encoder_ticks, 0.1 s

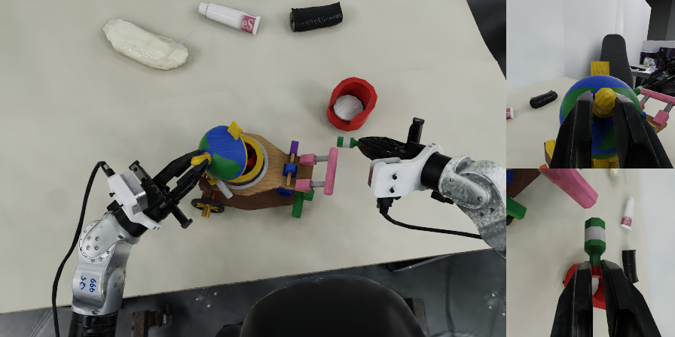R joints -23 -78 10 -22 12 5 38, 321 -159 162, 66 54 -52, 64 -6 76, 7. L joints -18 45 5 -14 -54 5 -42, 302 100 218, 53 -81 26, -84 -54 2, 14. Camera 94 49 686, 37 -5 -93, -13 -99 0
1787,1161,2157,1797,2190,2100,2481,7,1842,2559,2109,1893,1428,2110,1574,14

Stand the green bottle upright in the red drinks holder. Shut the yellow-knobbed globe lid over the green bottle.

1641,1175,2240,1810,2106,2090,2547,0,1861,2483,2111,1947,1446,2004,1503,0
